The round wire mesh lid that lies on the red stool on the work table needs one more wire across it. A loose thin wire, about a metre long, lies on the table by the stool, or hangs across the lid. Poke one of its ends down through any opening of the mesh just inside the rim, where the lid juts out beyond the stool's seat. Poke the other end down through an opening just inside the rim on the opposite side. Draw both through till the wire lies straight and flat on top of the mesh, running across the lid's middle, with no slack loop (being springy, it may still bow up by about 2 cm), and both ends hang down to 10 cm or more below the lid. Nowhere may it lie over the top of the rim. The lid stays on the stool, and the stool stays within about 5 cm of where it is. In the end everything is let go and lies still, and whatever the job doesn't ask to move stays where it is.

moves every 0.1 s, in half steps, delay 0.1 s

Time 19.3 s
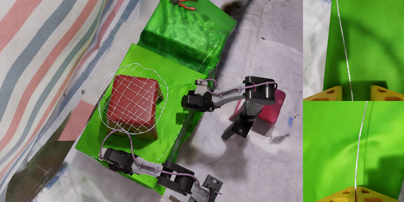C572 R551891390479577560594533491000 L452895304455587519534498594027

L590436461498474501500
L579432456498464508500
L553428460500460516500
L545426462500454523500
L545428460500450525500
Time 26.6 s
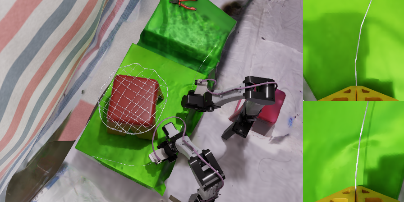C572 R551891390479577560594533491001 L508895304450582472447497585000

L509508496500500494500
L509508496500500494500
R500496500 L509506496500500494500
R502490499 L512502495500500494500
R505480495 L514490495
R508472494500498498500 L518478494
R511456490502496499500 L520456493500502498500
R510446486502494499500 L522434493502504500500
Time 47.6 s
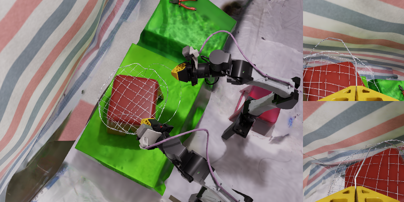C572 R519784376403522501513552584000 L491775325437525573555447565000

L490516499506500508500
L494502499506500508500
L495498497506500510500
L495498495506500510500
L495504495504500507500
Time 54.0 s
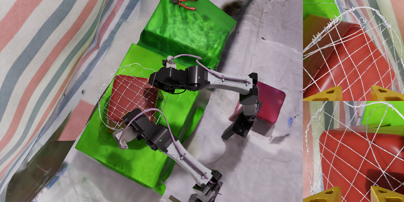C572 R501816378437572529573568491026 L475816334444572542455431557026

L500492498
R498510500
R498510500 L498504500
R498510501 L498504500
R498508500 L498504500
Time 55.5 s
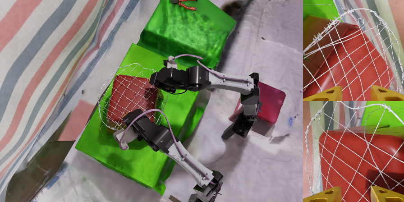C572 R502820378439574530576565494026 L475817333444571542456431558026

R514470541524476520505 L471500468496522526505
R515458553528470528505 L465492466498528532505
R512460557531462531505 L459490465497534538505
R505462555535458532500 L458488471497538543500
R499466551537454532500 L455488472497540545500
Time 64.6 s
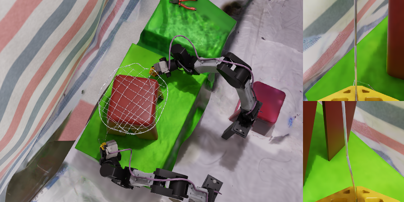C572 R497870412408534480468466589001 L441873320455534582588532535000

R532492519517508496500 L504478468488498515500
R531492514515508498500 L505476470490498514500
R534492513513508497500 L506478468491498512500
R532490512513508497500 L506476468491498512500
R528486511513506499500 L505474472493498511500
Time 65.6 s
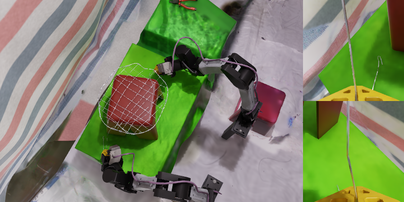C572 R502872416409540491473457586001 L442875313450538578584542534000

R516482502 L503472488499500506500
R516480502 L503470488499500506500
R516480502 L503470488499500506500
R512482503 L502474490
R508490502 L503484495
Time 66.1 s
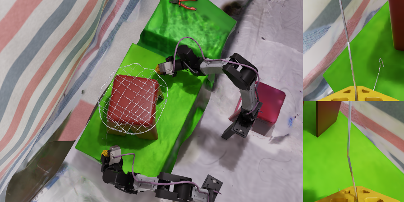C572 R504870416408539493475455586001 L442871312448537577583545534000

R504500499 L504500499
R503506497 L504508501
R501504496 L502506500
R500504498
R500504498
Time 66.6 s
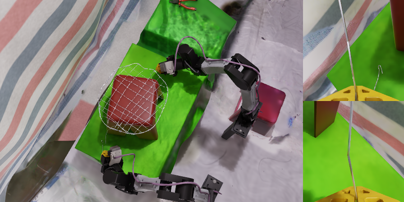C572 R504870417408539493475454585001 L442871311448538577583545534000

R500504498
hold
hold
hold
hold
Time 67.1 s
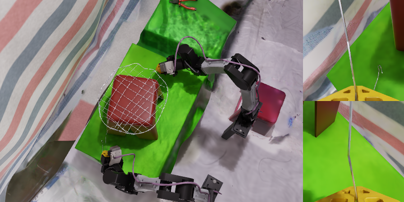C572 R504870416408539493474455585001 L443871312449538577583545533000

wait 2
R501500502502502499500 L497500497498500501500
R504498509506504500500 L494500492495498503500
R507498520513510497500 L484498482490496508500
R513494532522516495500 L478494474484494513500
R517490548531522493500 L466490465477490519500
R520484559537528493500 L455482458471488524500
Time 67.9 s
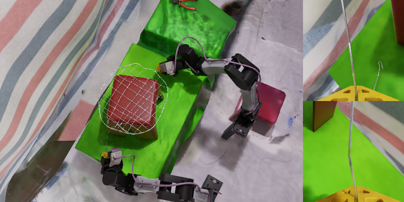C572 R506870419409541499476450583001 L441872308447540575581549532000

R514484549530522495500 L463480468476490521500
R517488548528522495500 L465480466476490521500
R515490545528522495500 L469482467477490519500
R515488545528522495500 L467478467479490519500
R512484536523518498500 L469474476483490516500
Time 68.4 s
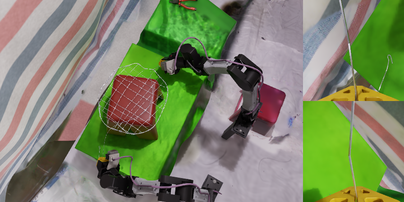C572 R509870425412545515482438576000 L437872303440544567575561527000

R508480533521516499500 L472474479486492515500
R509480531520514501500 L474476481486492513500
R508478533520514501500 L474476479486492515500
R508478533520514501500 L474474479486492515500
R505478528518512502500 L478476482489492512500
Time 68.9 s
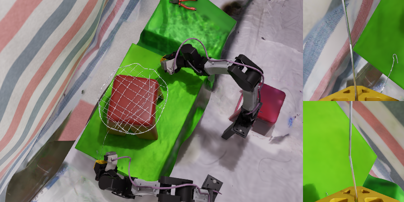C572 R511870429414546524484432572000 L434871300436545562571566524000

R504476526518512502500 L477474484491492512500
R504476526518512502500 L477474484491492512500
R505476522516512504500 L479474484491494510500
R502476517511510505500 L480474489493494511500
R500478515509508504500 L484474492496496509500
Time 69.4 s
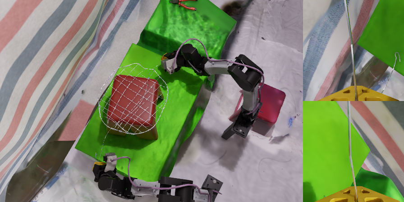C572 R512870431416546529486429569000 L433871298434546559568569523000

R499478512509506504500 L487478495496496507500
R497476512509504506500 L487478495498496508500
R498476510509504506500 L487478495498496508500
R498480508507504506500 L489478495499496506500
R499486506505504503500 L490480498499498506500
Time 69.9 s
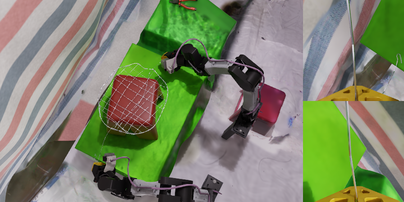C572 R512868433416543532488427567000 L432870297433546558567571522000

R499494504 L494484499
L498490500
L500494500
R499502498
hold
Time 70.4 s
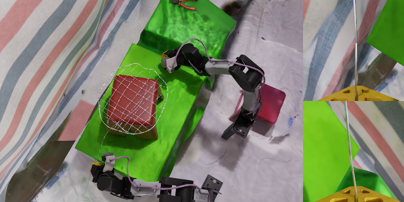C572 R512866433416542534490426566000 L431868297431544558566572523000

hold
hold
hold
hold
hold
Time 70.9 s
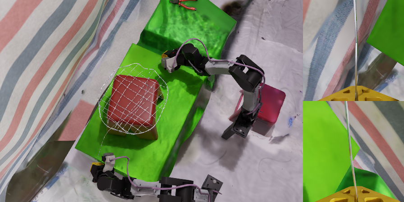C572 R512866433416542534490426566000 L431868297431544558566572523000

R498510493496500501500 L501504502502498499500
R495518488491502502500 L503510505505498497500
R488532481484504506500 L506518510508496494500
R483546471477506509500 L509528513510496492500
R478558464473506510500 L512538517513496489500
R478572464469508509500 L516550518514494487500
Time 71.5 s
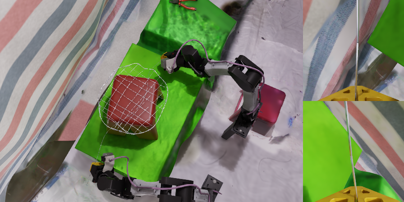C572 R510869430415541533494430571000 L430868297431543558566571526000

R481570468469508507514 L517558521512496485500
R482560473471510507508 L517564523512496485500
R486542480480508507527 L514564518510498486500
R491530487486506505520 L514564512505498487500
R500526492491504502527 L510566502503500488500
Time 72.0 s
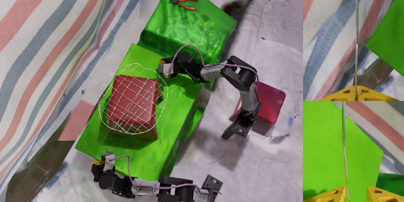C572 R507876425414541531500439580030 L431870298430542558567567532000

R505526495494502500515 L505568497503500488500
R510528492494502499515 L502574490503500488500
R513524491495500497508 L500578485503500488500
R517520490495500497511 L497572481502502492500
R519514490496500499507 L495564480503502495500
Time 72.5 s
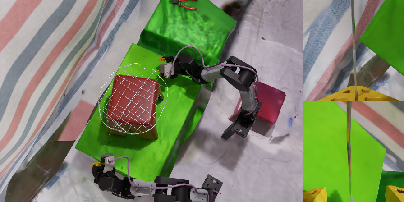C572 R509878424415542531500441581055 L430876296431544558568565533000

R533504486498500501505 L496552491503504497514
R542490482 L498540500502504499509
R553472478 L500530506502506499530
R558462482502500507500 L502528507502506499523
R554458483502498507500 L507530504501504496535
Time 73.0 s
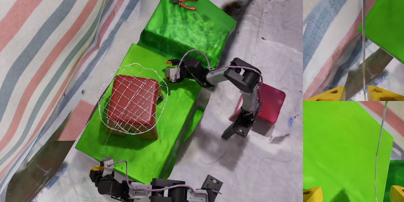C572 R519879420416544531500442582060 L429879294431543558568565533032

R548462483 L510532501501504496522
R539466483 L528528488501504496517
R540474481 L543524476501504494506
R536482480491498494500 L561512464501500488500
R534486482486500488500 L568488459502498484500
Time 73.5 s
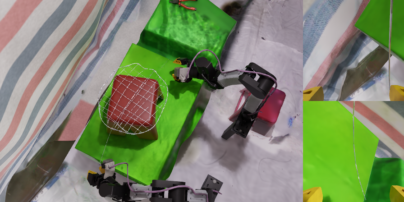C572 R528868418414539533503440580060 L433881289431546557570563534059

R527494484476502480500 L569466462504494474500
R522504487470504474500 L568468468505492464500
R514510493473504477500 L559496480505494462500
R512508495474506479500 L559520486505494456500
R514512495474506479500 L553530487505492456500
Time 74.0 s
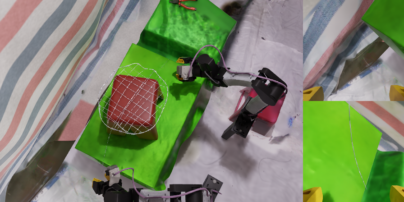C572 R531865416419550529499448585060 L441869282433551553573557538059

R511506497478508482500 L548520483506492460500
R508498500481508485500 L537504483504490468500
R508496500485506488500 L531500485504492474500
R506496500486506488500 L527506490504492476500
R504496501488504491500 L525512492503494478500
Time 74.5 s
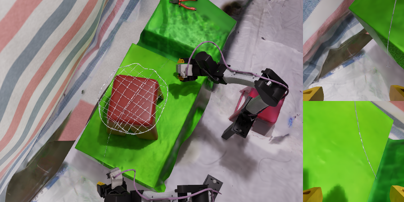C572 R532866415425560526497457590060 L447868278439560551579544542059

R504494501490504491500 L523512491503494478500
R501492502491504494500 L521506491503494480500
R501490502491506494500 L521502491502494482500
R500492502493504496500 L516504496501494486500
R499490504494504499500 L513510499501496488500
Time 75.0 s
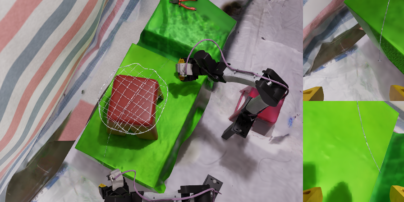C572 R533866415428565525497461592060 L449867277443565550581538544059

R497492503 L508514500502496490500
R497490503 L508514500502498492500
R495490503 L506512501501498494500
R497494503 L506512501501498494500
L506512501
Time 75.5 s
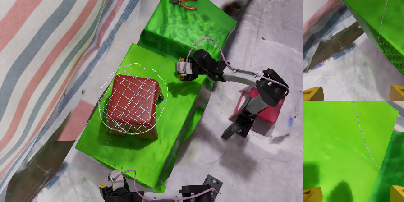C572 R533865415428565525498462593060 L450867276443566549582536545059

L504510501
L504510501
L503510503
L503510503
L503508503
L503508503
L504508501
L502508500
L502508500
L502508500
L502506500
L500506500
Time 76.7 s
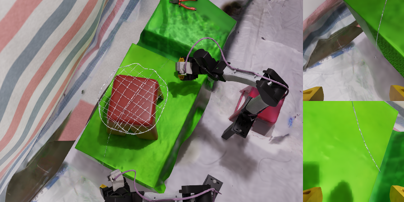C572 R533865415428565525498463593060 L450868276444567549582535546059

hold
hold
hold
hold
hold
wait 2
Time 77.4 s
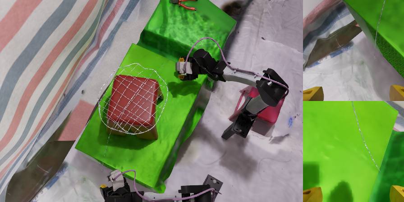C572 R533865415428565525498463593060 L451869276444567549582534546059

hold
L504484507500500500494
L511470515500500500494
L521434530500500500480
L533396548501500502483
L539356559500500506472
L538336561500498508480
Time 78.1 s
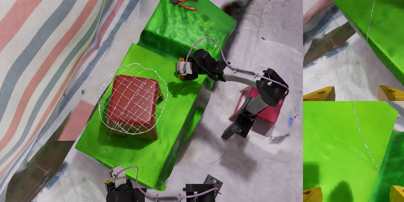C572 R533865415428565525498463593060 L455861283447568550583533544029

L540342562503494503478
L548360562507490496488
L551380569516482485489
L551390577524478479500
L548392586531472475500
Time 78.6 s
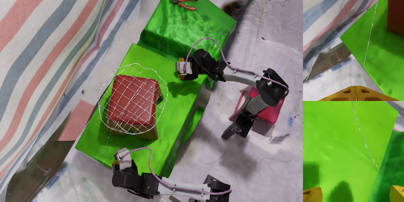C572 R533865415428565525498463593060 L461835299446565553583531547000

L546392588538466472500
L543394589540464473500
L539398590540462473500
L528420584533466477500
L515446578525470482500
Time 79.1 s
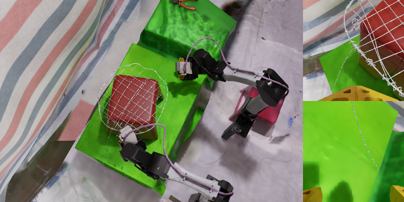C572 R533864415428565525498463593060 L470816321447560560578508562000

L505470569518474484500
L499482570511480488500
L494482573507484496500
L493478577506488501500
L493478554505490503500
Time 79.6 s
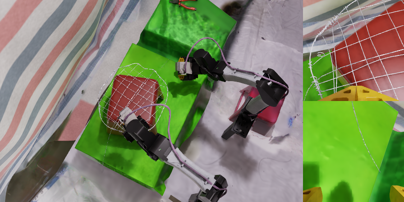C572 R533865415428565525498463593060 L472817338449562560574497567000

L491480553505490505500
L489480559505490505500
L489478569506492508500
L492496566506494508500
L487510552506492508500
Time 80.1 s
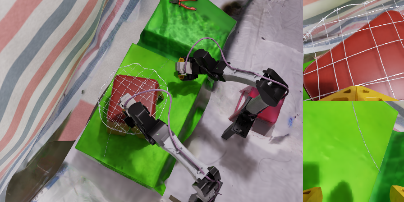C572 R533865415428565525498463593060 L472820352449563558574497567000

L483514533506492508500
L484520521506492508500
L487522509506494508500
L490516508506494508500
L492494506508496508500
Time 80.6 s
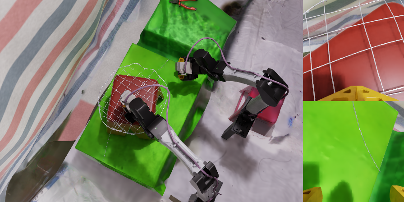C572 R533865415428565525498463593060 L470828356447563557572497569000

L497490503507496506500
L502484499503498505500
L503478497
L505468497
L505460497
